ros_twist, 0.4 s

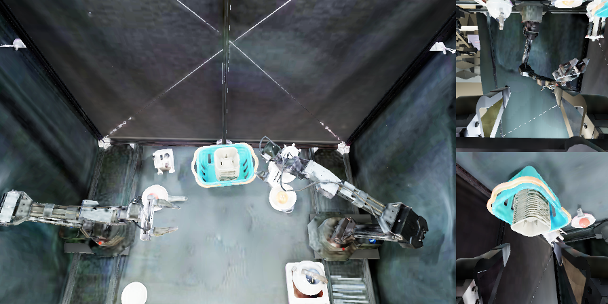R 199 -139 287, 36 59 -72, -85 52 0, 60. L 2 160 280, 0 -100 1, 100 0 -1, 60. Camera -223 -3 1254, 44 -1 -90, 2 -100 2

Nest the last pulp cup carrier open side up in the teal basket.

finished: true
